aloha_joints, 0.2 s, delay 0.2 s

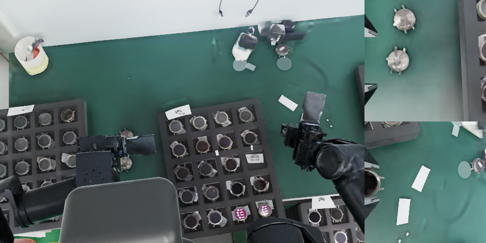R joints 27 -54 -6 -110 -87 43 -41, 331 -428 76, 42 -12 -90, -28 -96 0, 39. L joints -26 28 -77 -111 -59 77 -90, 300 89 67, 1 -1 -100, -100 -1 -1, 64. Camera 68 -80 1245, 27 -3 -96, -10 -99 0
[-0.458, 0.482, -1.342, -1.936, -1.038, 1.342, -1.572, 0.60, 0.464, -0.940, -0.099, -1.920, -1.525, 0.752, -0.719, 0.37]

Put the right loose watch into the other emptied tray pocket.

[-0.458, 0.482, -1.342, -1.936, -1.038, 1.342, -1.572, 0.61, 0.561, -0.934, -0.100, -2.057, -1.453, 0.764, -0.700, 0.26]
